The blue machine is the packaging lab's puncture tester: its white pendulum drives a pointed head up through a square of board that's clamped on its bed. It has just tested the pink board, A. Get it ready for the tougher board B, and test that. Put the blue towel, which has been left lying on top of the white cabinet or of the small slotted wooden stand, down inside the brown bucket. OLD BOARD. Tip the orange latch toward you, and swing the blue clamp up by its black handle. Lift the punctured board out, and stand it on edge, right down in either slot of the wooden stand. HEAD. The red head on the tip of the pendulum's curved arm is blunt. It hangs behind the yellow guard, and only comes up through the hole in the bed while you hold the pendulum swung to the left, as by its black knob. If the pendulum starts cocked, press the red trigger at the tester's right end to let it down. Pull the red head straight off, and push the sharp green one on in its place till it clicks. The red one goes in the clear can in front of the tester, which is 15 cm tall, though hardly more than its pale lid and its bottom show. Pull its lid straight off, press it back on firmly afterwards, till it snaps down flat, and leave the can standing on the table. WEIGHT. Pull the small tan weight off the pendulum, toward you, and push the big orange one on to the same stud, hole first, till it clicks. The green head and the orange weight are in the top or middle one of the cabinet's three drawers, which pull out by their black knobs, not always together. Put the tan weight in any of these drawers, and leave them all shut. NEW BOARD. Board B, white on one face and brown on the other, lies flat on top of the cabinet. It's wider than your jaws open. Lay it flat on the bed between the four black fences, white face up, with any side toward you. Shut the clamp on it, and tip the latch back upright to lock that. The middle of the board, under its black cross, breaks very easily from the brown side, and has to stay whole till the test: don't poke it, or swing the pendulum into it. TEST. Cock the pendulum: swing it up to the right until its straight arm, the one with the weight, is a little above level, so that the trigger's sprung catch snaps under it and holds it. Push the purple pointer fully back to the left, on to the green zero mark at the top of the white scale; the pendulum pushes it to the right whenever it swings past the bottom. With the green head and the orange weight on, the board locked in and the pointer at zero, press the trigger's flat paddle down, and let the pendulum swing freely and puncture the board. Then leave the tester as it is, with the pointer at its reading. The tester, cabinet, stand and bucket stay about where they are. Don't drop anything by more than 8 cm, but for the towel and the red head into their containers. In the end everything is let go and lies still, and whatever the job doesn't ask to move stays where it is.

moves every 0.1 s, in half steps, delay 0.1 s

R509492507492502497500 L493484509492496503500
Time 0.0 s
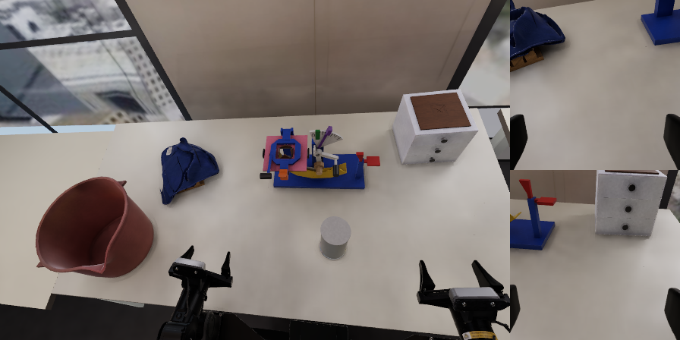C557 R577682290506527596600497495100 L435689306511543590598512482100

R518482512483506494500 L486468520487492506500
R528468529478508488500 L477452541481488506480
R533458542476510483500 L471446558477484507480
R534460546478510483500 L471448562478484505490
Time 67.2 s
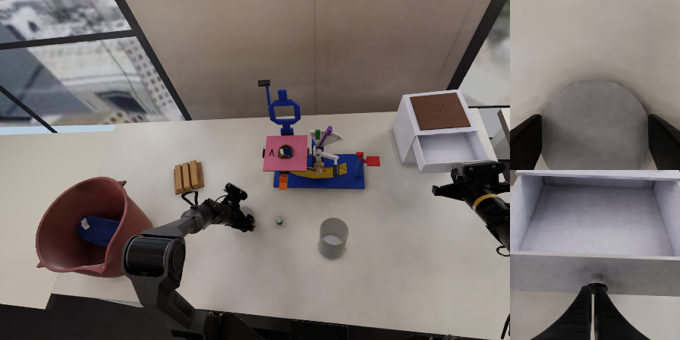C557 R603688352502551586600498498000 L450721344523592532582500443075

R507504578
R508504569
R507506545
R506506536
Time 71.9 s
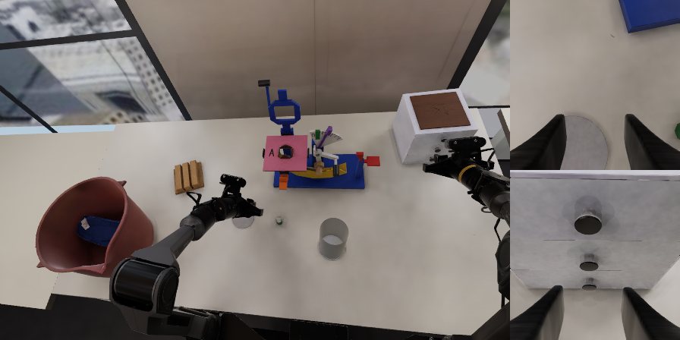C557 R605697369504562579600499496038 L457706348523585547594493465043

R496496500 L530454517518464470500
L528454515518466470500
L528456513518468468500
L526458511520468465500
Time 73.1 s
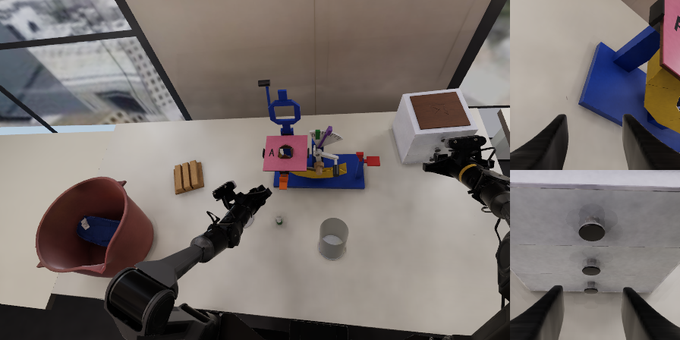C557 R605696369503561579600499497038 L468693352527555579580442513040

L517466508517486454500
L517470506515488454500
L517474508514492452500
L517474508512494452500
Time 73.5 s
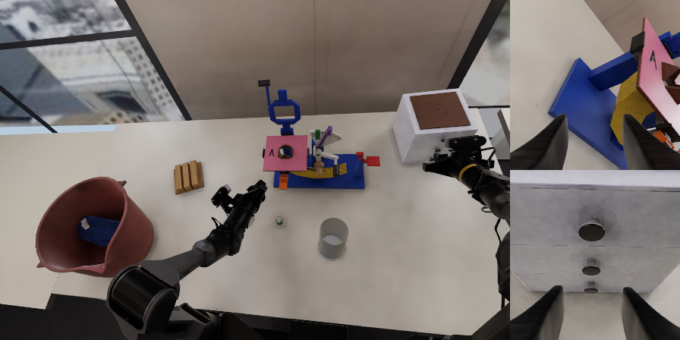C557 R605696369503561579600499497038 L469689353530542586562423516040

L517474510512496452500
L518474512510498450500
L516476512508500453500
L515478510508502453500
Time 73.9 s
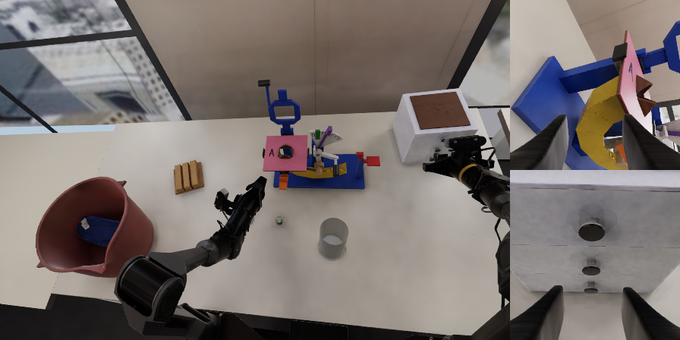C557 R605696369503561579600499497038 L472686355536528589538409513040

L513482507506502467500
L513482507506504467500
L511482507504506465500
L511484505504506465500
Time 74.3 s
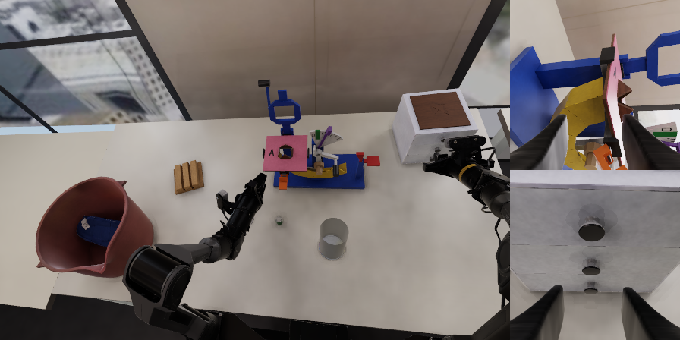C557 R605696369503561579600499497038 L473684356540519590522403511040

L510486503502508469500
L508490501504506481500
L506492499503504492500
L506494499
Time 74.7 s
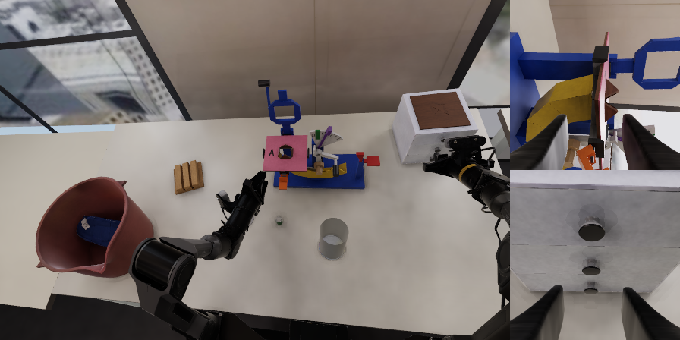C557 R605696369503561579600499497038 L474683357544512589505401511040

L506494499
L506494497
L504494500
L504496500
L504494500
L502496500
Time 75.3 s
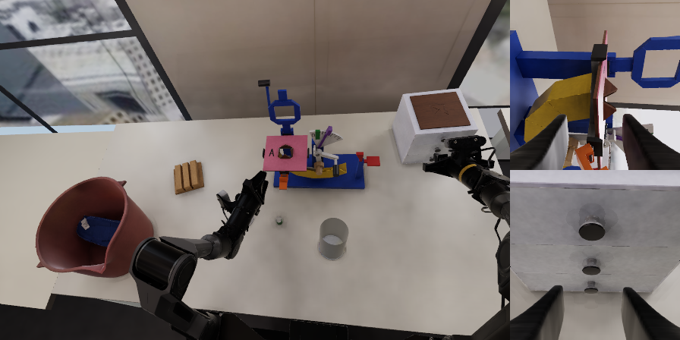C557 R605696369503561579600499497038 L474682357545511589504401510040

hold
hold
hold
hold
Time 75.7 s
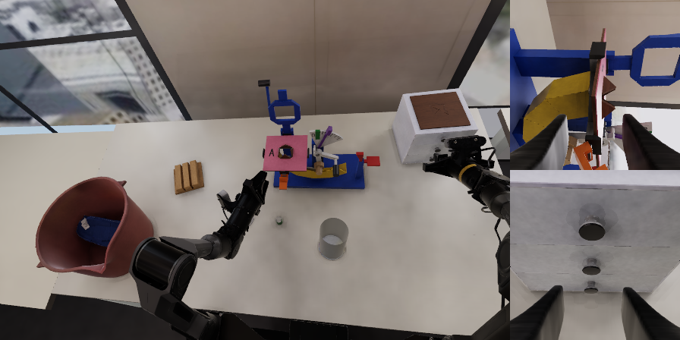C557 R605696369503561579600499497038 L475682357545511588504401510040

R500510516 L510500517
R500520532 L518502532
R501524540 L523502544
R505524538 L524506546
R508518529 L521506538
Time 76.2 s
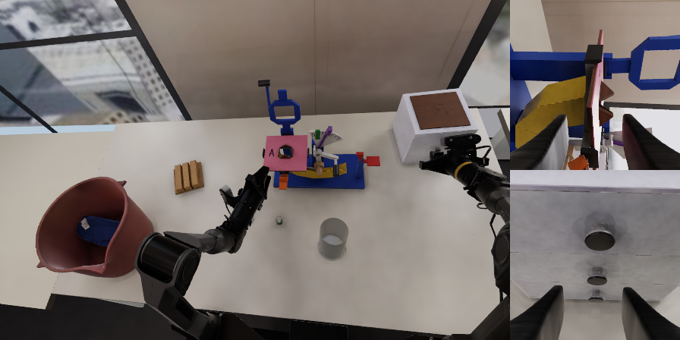C557 R604698373502561579600500498038 L477682362545509589504400509040

R509514523 L518506530
R508510517 L513506521
R510508515 L510506517
R509506511 L508506513
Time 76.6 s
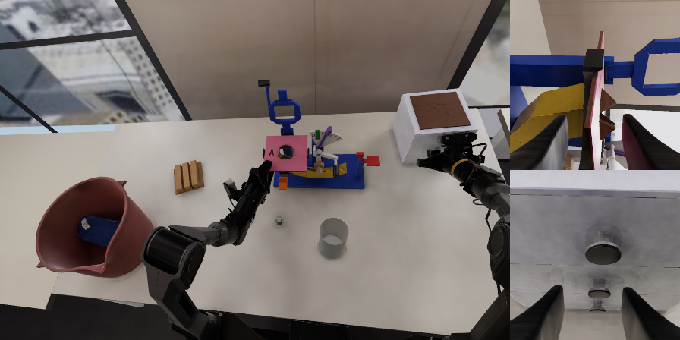C557 R604700376502561579600500498038 L479683366545510589504400509040

R509504507 L507504511
R509504505 L507502507
R509504505 L505502505
R509504505500502498462 L504504503498500502460
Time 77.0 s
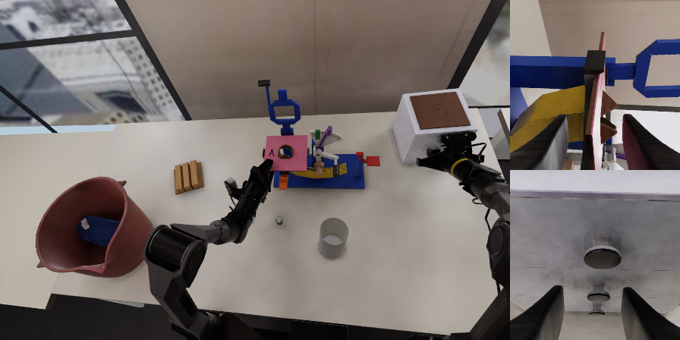C557 R604701377502561579600500498038 L480683367545510589504400509040

R506504503500502500462 L504502503498500502460
R504502502500500500478 L504502503498500502476
R500502502500500500486 L504502503500500502495
R500502502500500500486 L502504502
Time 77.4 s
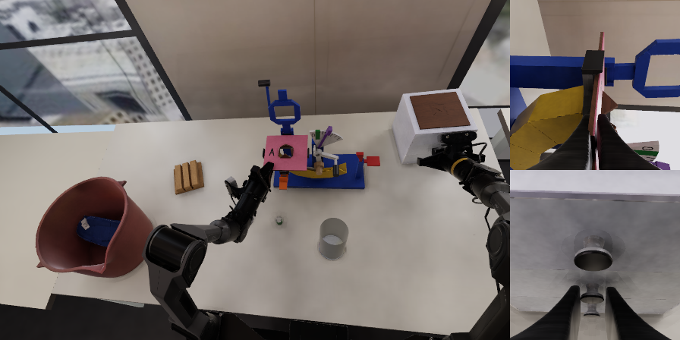C557 R605701377503561579600499497015 L480683368545510589504400509005

R500502500500500500486 L502504502
R500502502 L502504502
R501502478 L500490502
R502502451 L500478502
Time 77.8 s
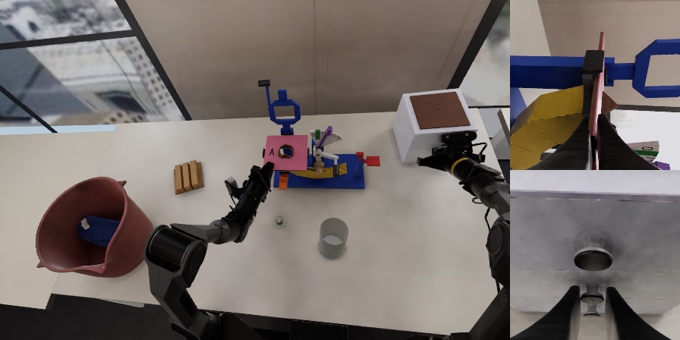C557 R605701377503561579600499497015 L480683367545510589504400509005

R497504426 L498466498
R497506410 L495458495
R497506412 L495458493
R498506414 L493470493
